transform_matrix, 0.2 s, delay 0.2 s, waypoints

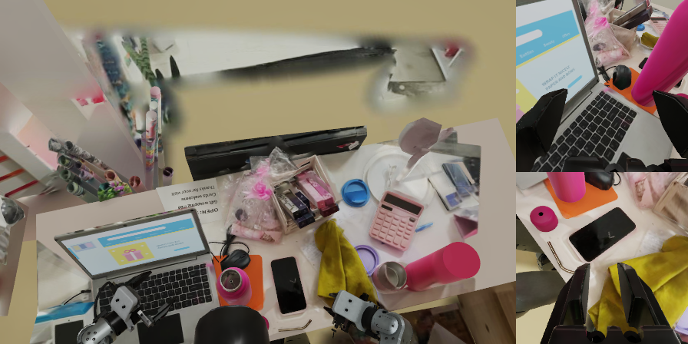R 136 -203 120, 41 60 -69, 85 -53 4, 26. L 199 191 167, 60 -71 -36, -74 -67 9, 82. Camera 67 -31 1123, 39 -3 -92, -9 -100 -1
right matrix: 0.341 0.846 0.409 0.136 0.597 -0.531 0.601 -0.203 0.726 0.039 -0.686 0.120; gripper: 0.026
left matrix: 0.306 -0.737 0.602 0.199 -0.208 -0.669 -0.713 0.191 0.929 0.093 -0.358 0.167; gripper: 0.082

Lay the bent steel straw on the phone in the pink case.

right matrix: 0.273 0.908 0.319 0.127 0.657 -0.418 0.628 -0.187 0.703 0.038 -0.710 0.100; gripper: 0.025
left matrix: 0.244 -0.814 0.527 0.192 -0.200 -0.574 -0.794 0.166 0.949 0.089 -0.303 0.162
